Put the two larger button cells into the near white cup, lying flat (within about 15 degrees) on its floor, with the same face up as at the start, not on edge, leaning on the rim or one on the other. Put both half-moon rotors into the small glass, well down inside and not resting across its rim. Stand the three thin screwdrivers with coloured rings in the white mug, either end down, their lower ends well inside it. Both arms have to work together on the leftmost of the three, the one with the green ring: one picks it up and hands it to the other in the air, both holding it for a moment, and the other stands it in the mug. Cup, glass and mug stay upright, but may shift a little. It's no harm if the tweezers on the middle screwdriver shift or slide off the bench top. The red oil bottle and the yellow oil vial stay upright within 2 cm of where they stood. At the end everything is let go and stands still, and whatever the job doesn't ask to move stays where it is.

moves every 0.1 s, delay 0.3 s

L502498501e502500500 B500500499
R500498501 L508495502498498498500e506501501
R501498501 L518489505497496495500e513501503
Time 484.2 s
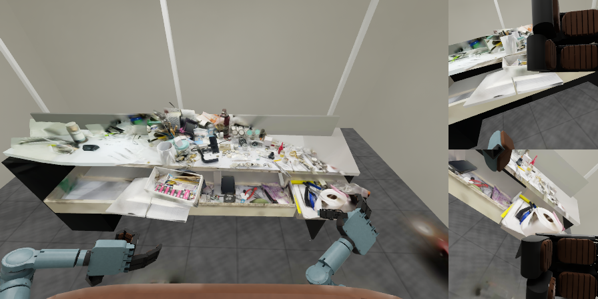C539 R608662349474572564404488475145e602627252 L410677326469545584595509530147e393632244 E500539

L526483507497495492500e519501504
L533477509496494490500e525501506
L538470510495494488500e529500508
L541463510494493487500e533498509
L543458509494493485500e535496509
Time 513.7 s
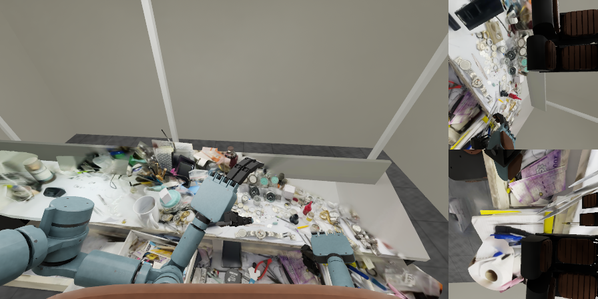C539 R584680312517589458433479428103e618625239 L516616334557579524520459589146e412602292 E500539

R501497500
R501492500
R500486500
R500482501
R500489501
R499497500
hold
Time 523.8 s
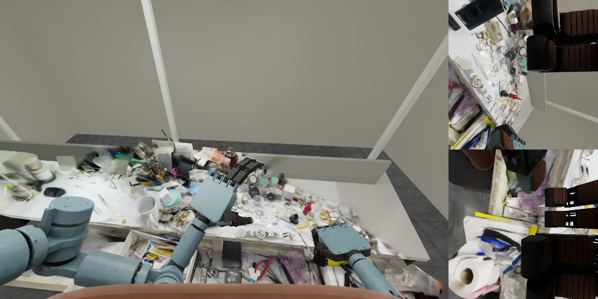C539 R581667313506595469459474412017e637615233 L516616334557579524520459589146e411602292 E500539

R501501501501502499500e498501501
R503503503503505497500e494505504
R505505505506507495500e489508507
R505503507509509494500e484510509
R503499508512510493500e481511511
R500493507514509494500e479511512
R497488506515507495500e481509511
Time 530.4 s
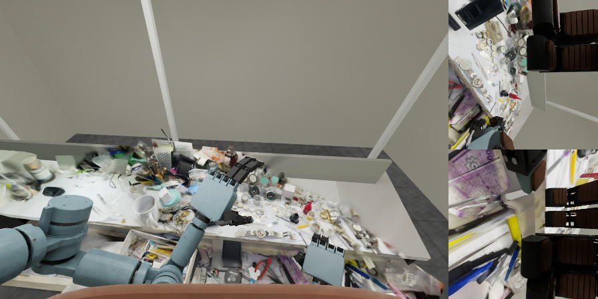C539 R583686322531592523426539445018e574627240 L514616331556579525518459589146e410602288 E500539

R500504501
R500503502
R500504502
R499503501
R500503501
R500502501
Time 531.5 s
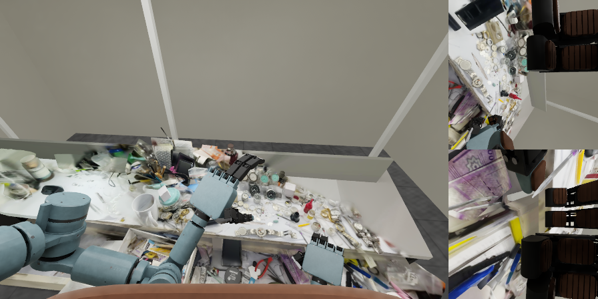C539 R584685326531592523426539446018e574625244 L515612335556579525519459589146e410599294 E500539

R500503500
R500503500
R500503501
R500502500
hold
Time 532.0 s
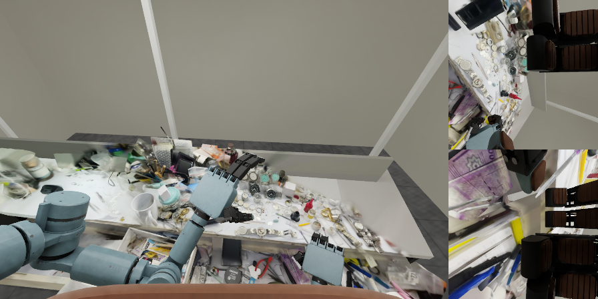C539 R584685326531592523426539446018e574625244 L515610335556579525519459589146e410599295 E500539

hold
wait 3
R500501501
R501501502
hold
R500500500
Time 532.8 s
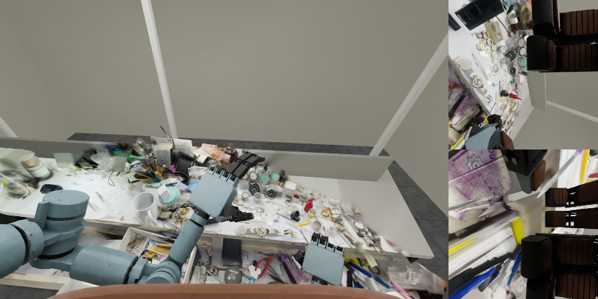C539 R588684324531592523426539445017e578624242 L518609333556579525518459589146e414598292 E500539

R499500500
hold
hold
R500500500500500500490
R500500500500500500490
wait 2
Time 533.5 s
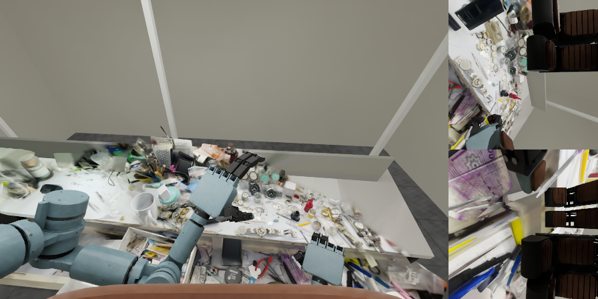C539 R588684325531592524426539445006e579624242 L518609333556579525518459589146e414598292 E500539

hold
hold
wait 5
R500500500500500500513
R500500500500500500513
R500501500500500500507
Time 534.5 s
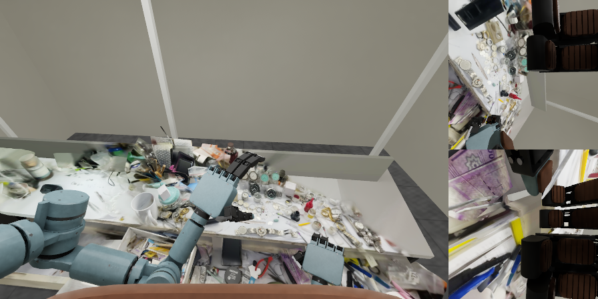C539 R588684325531592524426539445005e579624242 L518609333556579525518459589146e414598292 E500539

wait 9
R499500500
R498500500
R497500501
R497500501
R498501500
R499501500
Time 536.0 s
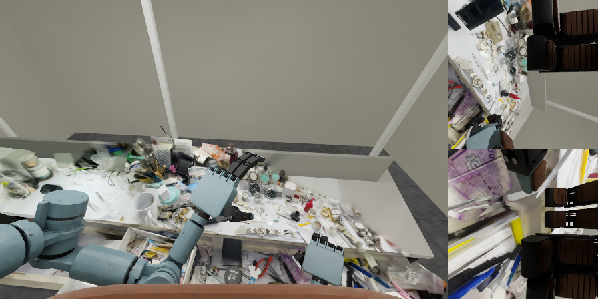C539 R588684325531592523426539445016e579624242 L518609333556579525518459589146e414598292 E500539

R499500500
hold
hold
R500500500500500500490
R500500500500500500490
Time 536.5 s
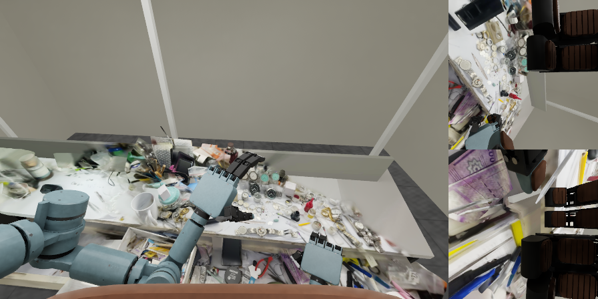C539 R587684325531592523426538445016e578624242 L518609333556579525518459589146e414598292 E500539

hold
R500500500500500500505
hold
hold
hold
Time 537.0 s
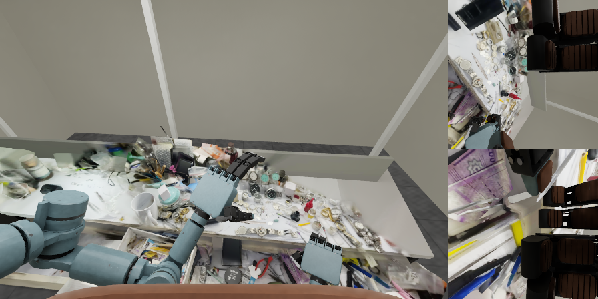C539 R587683325531592523426539445006e578624242 L518609333556579525518459589146e414598292 E500539

hold
hold
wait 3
R500501500500500500513
R500501500500500500513
R500501500500500500506
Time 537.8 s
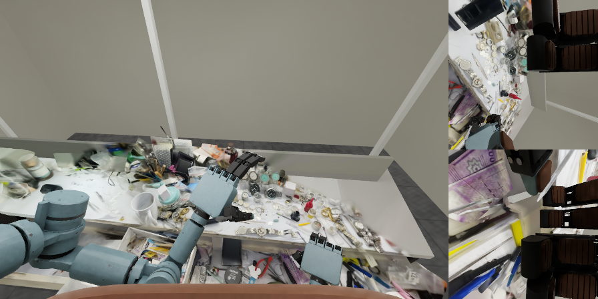C539 R587683325531592523426539445006e578624242 L518609333556579525518459589146e414598292 E500539

hold
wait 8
R499501500
R499501499
R498501499
R499502500
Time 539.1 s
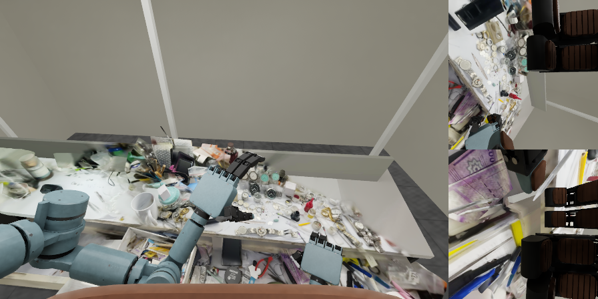C539 R587683325531592523426538445017e578624242 L518609333556579525518459589146e413598292 E500539

R500502500
hold
hold
hold
hold
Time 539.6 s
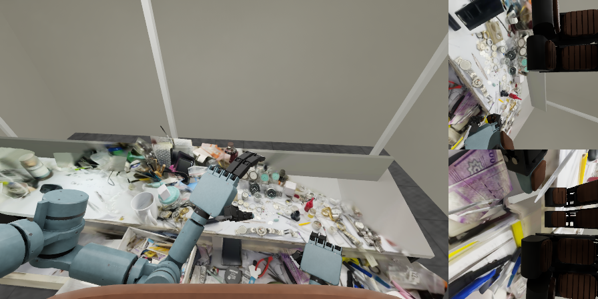C539 R586683325531592524426539445017e578624242 L518608333556579525518459589146e413597292 E500539

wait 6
R500501500500500500490
R500501500500500500490
hold
R500500500500500500505
hold
hold
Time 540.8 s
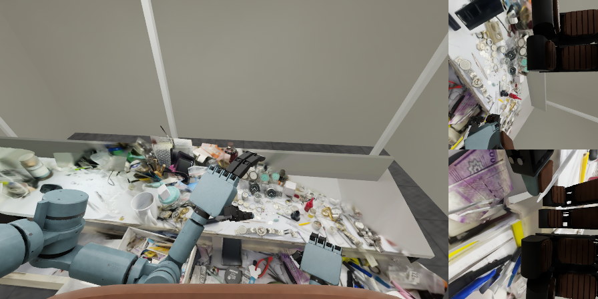C539 R586683325531592523426539445005e578624242 L518608333556579525518459589146e413597292 E500539

hold
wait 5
R500501500500500500513
R500501500500500500513
R500500500500500500507
hold
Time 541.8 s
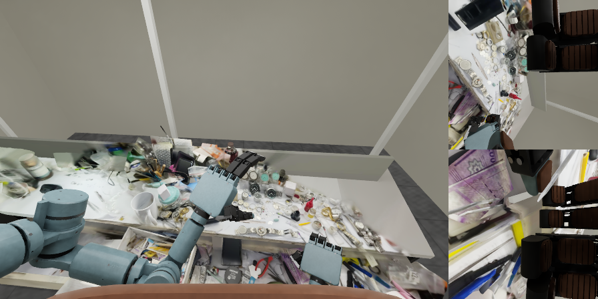C539 R586683325531592523426539445011e578624242 L518608333556579525518459589146e413597292 E500539

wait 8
R499498500
R498496500
R498498499
R498500499
hold
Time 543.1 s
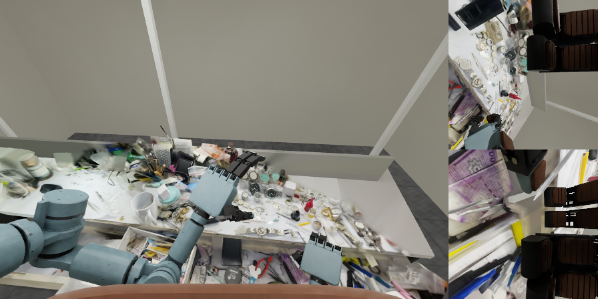C539 R586683325531592523426539445017e578624242 L518608334556579525518459589146e413597292 E500539

hold
hold
hold
hold
hold
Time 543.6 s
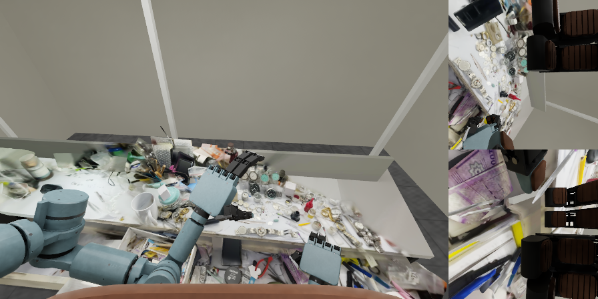C539 R586683325531592523426538445017e578624242 L518609334556579525518459589146e413597292 E500539

R500500500500500500496
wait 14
R500499500500500500495
R500499500500500500495
hold
hold
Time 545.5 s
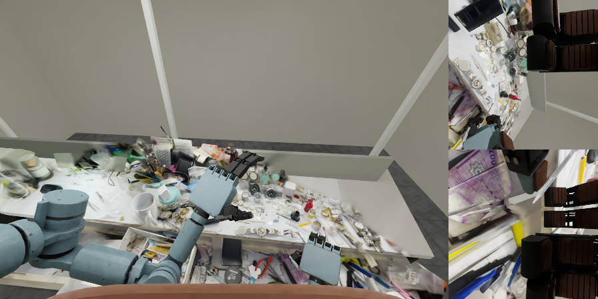C539 R586683325531592523426538445007e578624242 L518609334556579525518459589146e413597292 E500539

hold
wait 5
R500494501 L500500500500500500460
R500488501 L500500500500500500460
R500490500 L500499500500500500460
R500489500 L500499500500500500460
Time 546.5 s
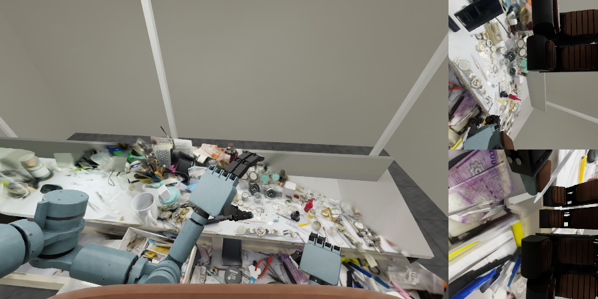C539 R586683325531592523426538445006e578623242 L518609334556579525518459589113e414597291 E500539

R500487500 L500502500500500500460
R500484500 L500502500501500500476
R500485500 L500503500
R500485500 L500504499
R500488500 L500504499
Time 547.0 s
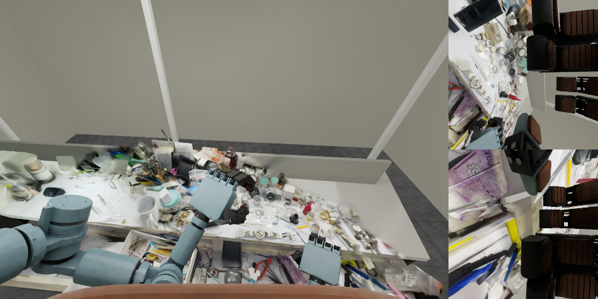C539 R583683324531592522425538446006e573624241 L515615335556579524520458589032e411600293 E500539

R500489500 L500504499
R500489500 L500505500
R500489500 L500505500
R500491500 L500504499
R500492500 L500504499
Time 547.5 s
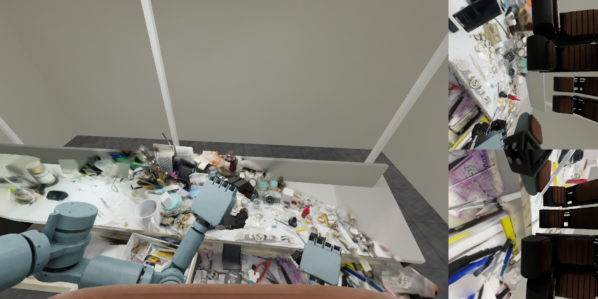C539 R584684325531592523426538445006e576625243 L516622335556579526518458589034e415604288 E500539

R500492500 L500504500
R500493500 L500504500
R500494500 L500503500
R500494500 L500503500
R500494500e537509515 L500502500
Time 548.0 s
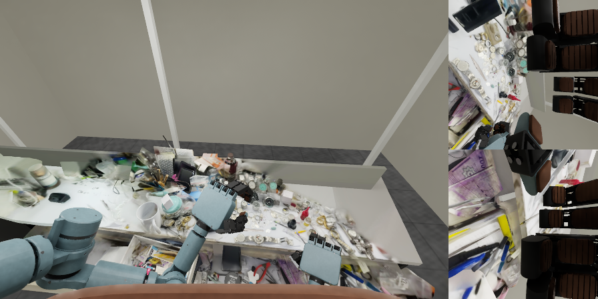C539 R585685327530592523427538444006e580627245 L517627336555579527517458589034e418607285 E500539

R500495500e540513516 L500502500e498504502
R504495503e523507509 L501503499
R502497501 L500502500
R500498500
R500498500
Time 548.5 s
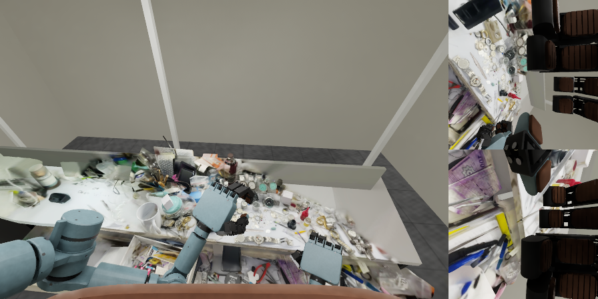C539 R585683327530592523427538444006e588628248 L518628335556579526517458589034e419607285 E500539

R500498500
R500498500
R500498500
R500498500
R500498500
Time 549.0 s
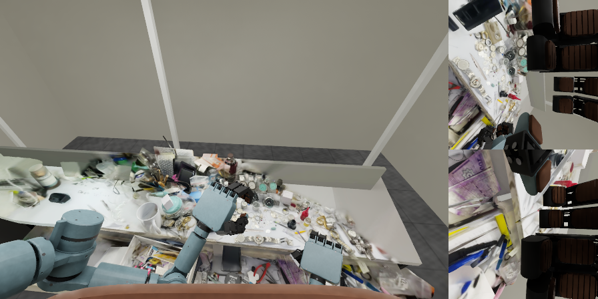C539 R585682327530592523427538444006e591628249 L518628335556579526517458589034e419607285 E500539

R500498500
R500498500
R500498500
R500498501
hold
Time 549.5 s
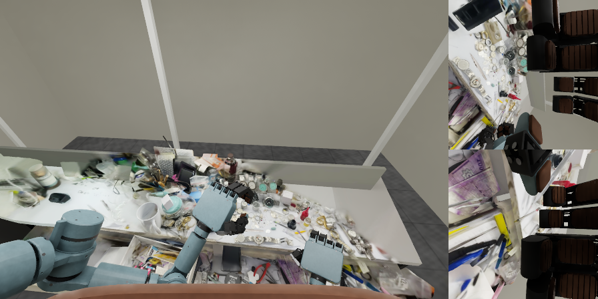C539 R585680327530592523427538444006e593628250 L518628335556579526517458589034e419607285 E500539

hold
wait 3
L500486501499499500500
L500472501499498499500
L500466501
L500467501500498500500
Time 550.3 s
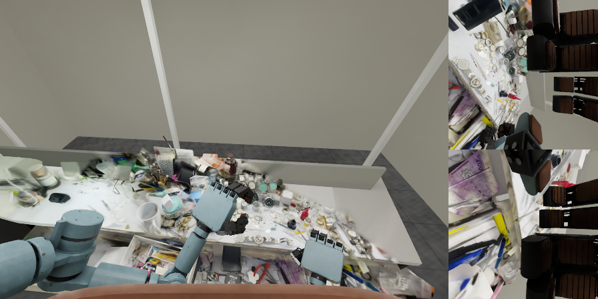C539 R585680327530592523427538444006e594629250 L518626334555579526517459590034e418606286 E500539

L500480501
L500494500
hold
hold
hold
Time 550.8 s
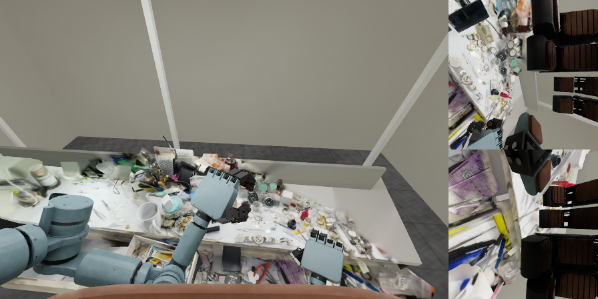C539 R585680327530593523427538444006e594628250 L518613335555578528514458590034e416602290 E500539

R499499501501499501500e500500500
R493497506503497503500e500500503
R487494513505494505500e500499507
R480489519507491507500e502498510
R474485523509488510500e503498512
R468482526510485512500e503497515
R465479526511483513500e504496517
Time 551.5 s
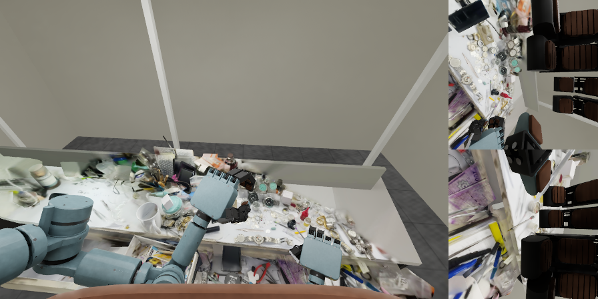C539 R578676333517592534429536439006e594628254 L518613335555578528514458590034e415602290 E500539

R461476524511481514500e504495519
R459474521510479515500e506494520
R458473518509478516500e506493521
R459473514508477515500e505492521
R460474509507476515500e506491522
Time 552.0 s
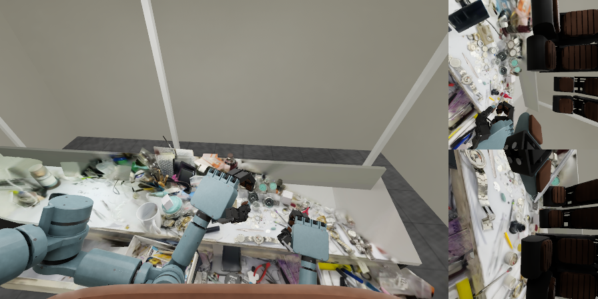C539 R557663346475583551444531423006e596625263 L518613335555578528514458590034e415602290 E500539

R463476504505476515500e506490522
R467478500503476513500e507489521
R472480497501476512500e508488520
R477483495500477512500e507488519
R482486493498479511500e506488518
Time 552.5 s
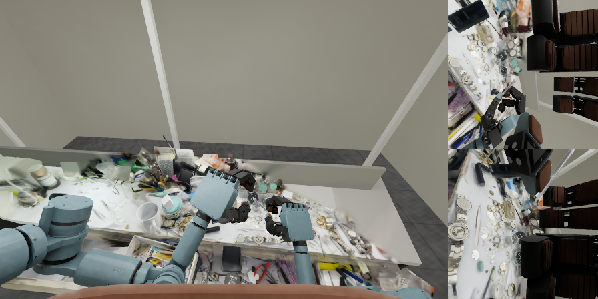C539 R536650348432564536476526407006e600620274 L518613335555578528514458590034e415602290 E500539

R486489493497481509500e507488517
R491491493496482508500e507488515
R494493493495484506500e507489514
R497494495495487505500e506490512
R499495496496489504500e504492510
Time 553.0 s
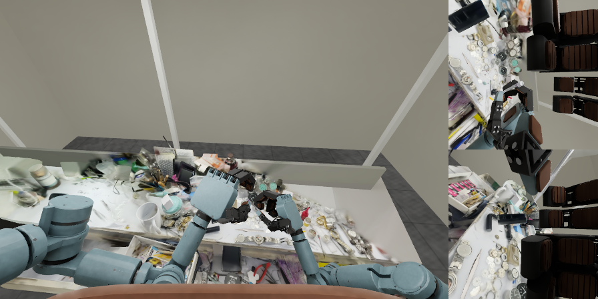C539 R528643343413549502508519402006e603614282 L518613335555578528514458590034e415602290 E500539

R500497497497491503500e503493507
R501498498497494502500e502495505
R501499499498497501500e502497503
Re500500501
hold
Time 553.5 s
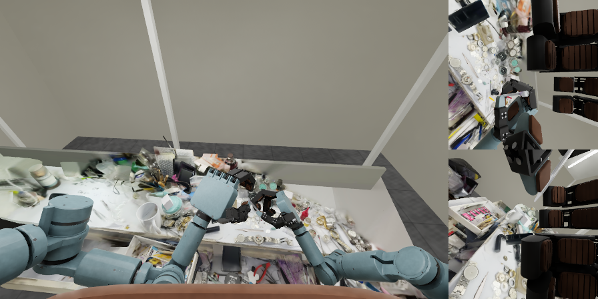C539 R527641341411543484523513404006e605610286 L518613335555578528514458590034e415602290 E500539

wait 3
L502505504
L503509507
L503511509
L503511508
L502507505
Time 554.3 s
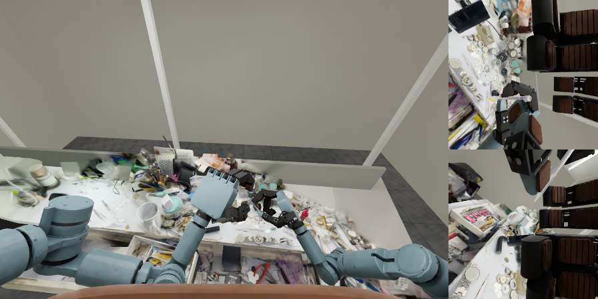C539 R527641341411542483524513404006e605609287 L518615337555579528513459590034e416602290 E500539

L502506504
L503508505
L503509505
L503507504
L502506504
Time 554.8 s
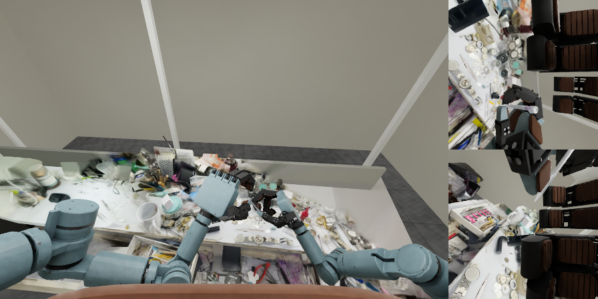C539 R527641341411542483524513404006e605609287 L519620341555579528513459590034e419603288 E500539

L501505503
L502505501
L503505500
L503505500
L503505500
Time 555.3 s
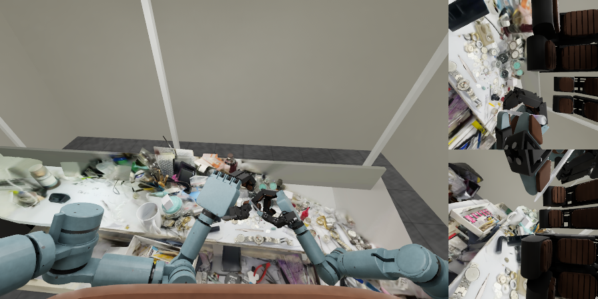C539 R527641341411542483524513404006e605609287 L520623342555579528513459590034e422604286 E500539

L502504500
L502504500
L501503500
L501503500
L502503500
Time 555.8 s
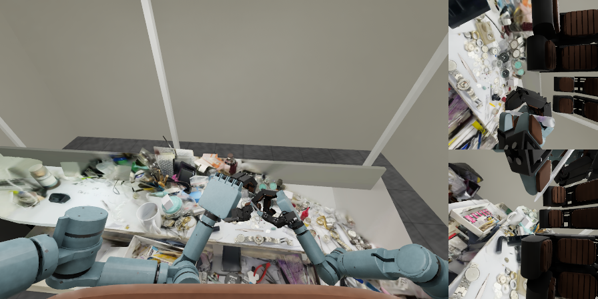C539 R527641341411542483524513404006e605609287 L522625343555579528513459590034e424605285 E500539

L502503500
L501503500
L501503500
L502502500
L502502499
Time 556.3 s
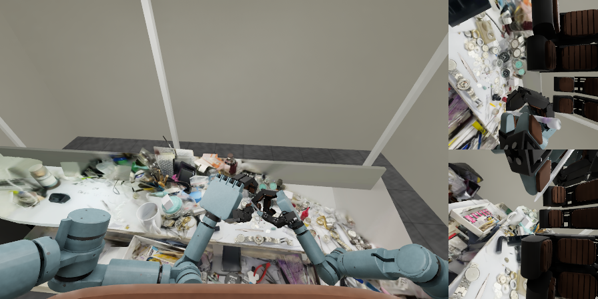C539 R527641341411542483524513404006e605609287 L522626343555579528513459590034e426606284 E500539

L501503499e500505495
L501503500e500506495
L501503501
L501502500
L501502499
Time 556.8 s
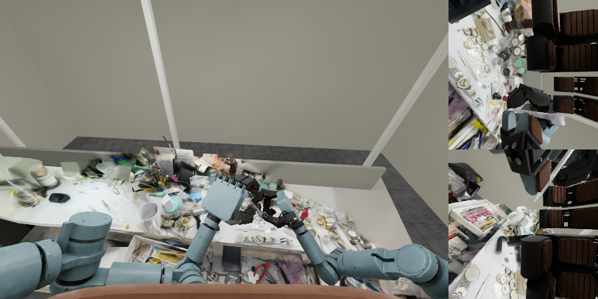C539 R527641341411542483524513404006e605609287 L524627342555579528514458590034e427607283 E500539

L501502500
hold
hold
hold
hold
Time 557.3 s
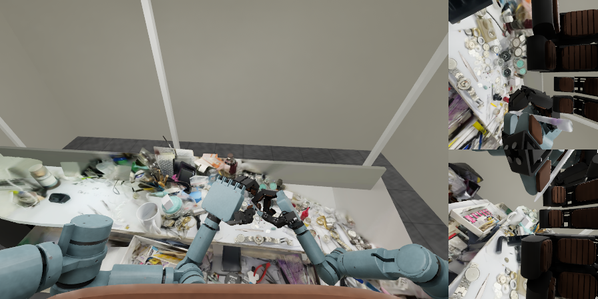C539 R527641341411542483524513404006e605609287 L523628342555579528514459590034e428607282 E500539

L499499499
L499498499
L500498499500500499479
L500500500500500500479
hold
hold
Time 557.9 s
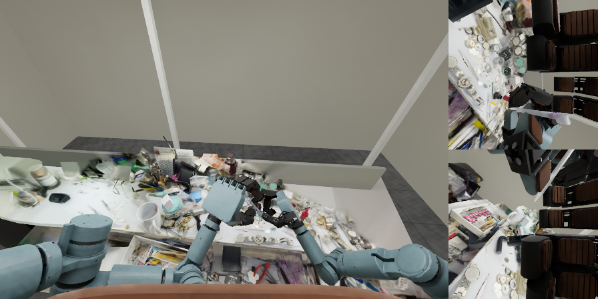C539 R527641341411542483524513404006e605609287 L524627341555579528514459590018e427607282 E500539

hold
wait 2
L500500500500500500495
L500500500500500500495
hold
hold
